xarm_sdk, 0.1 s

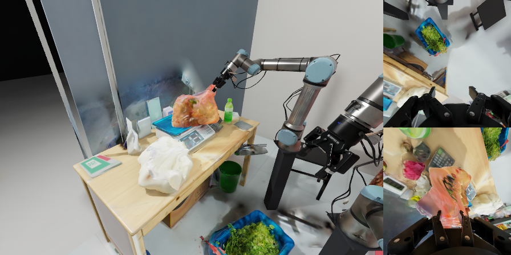R 580 -456 327, 64 17 -75, -19 98 7, 49. L 377 373 345, 46 -1 -89, -1 100 -1, 88. Camera 728 790 706, 0 -88 -48, -100 0 0
right.set_servo_cartesian([580.1, -455.7, 327.2, 174.8, 41.5, -172.7])
right.set_gripper_position(472)
left.set_servo_cartesian([377.5, 372.9, 344.8, -179.4, 27.2, -179.3])
left.set_gripper_position(849)

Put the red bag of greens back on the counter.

right.set_servo_cartesian([582.1, -454.0, 323.3, 174.7, 41.4, -172.8])
right.set_gripper_position(463)
left.set_gripper_position(850)
